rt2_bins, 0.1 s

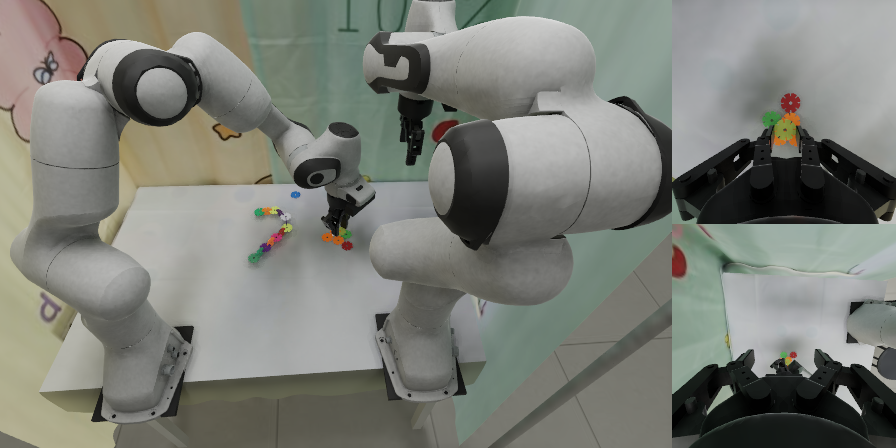R 328 -315 308, 0 1 -100, -100 3 0, 85. L 326 -154 49, 0 2 -100, -71 71 1, 30. Camera -404 -96 863, 67 -4 -74, -7 -100 0

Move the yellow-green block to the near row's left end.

0 128 128 128 128 128 128 0 120 132 129 128 128 128 205
